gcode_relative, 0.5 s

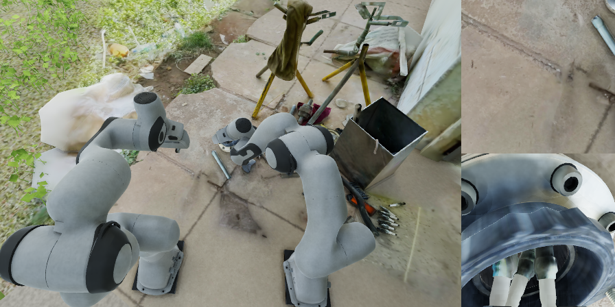R 616 76 77, 44 27 -85, -53 85 0, 25. L 333 299 324, 1 -1 -100, 2 -100 1, 78. Camera -196 8 1134, 55 3 -83, 8 -100 1

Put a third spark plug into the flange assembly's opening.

T1 G91 G1 X0.3 Y0.8 Z36.2 A0.0 B0.0 C0.1 S25.6
